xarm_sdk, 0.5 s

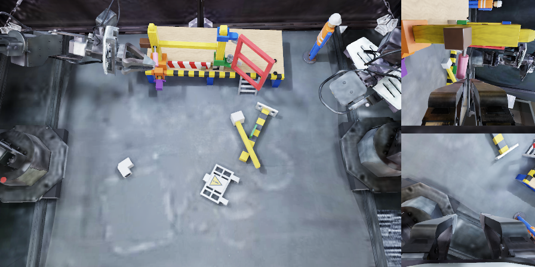R 94 -326 212, 1 1 -100, 89 46 1, 32. L 209 129 161, -9 -96 -26, 0 -26 96, 2. Camera -177 20 787, 31 -1 -95, -3 -100 0
right.set_servo_cartesian([93.6, -325.8, 211.5, 179.4, -0.1, 117.6])
right.set_gripper_position(439)
left.set_servo_cartesian([209.0, 129.2, 160.9, 105.3, 1.2, -4.9])
left.set_gripper_position(31)

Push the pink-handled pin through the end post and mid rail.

right.set_servo_cartesian([93.4, -325.8, 211.3, 179.4, -0.1, 117.6])
right.set_gripper_position(435)
left.set_servo_cartesian([220.0, 129.5, 162.5, 105.1, 1.3, -4.5])
left.set_gripper_position(20)
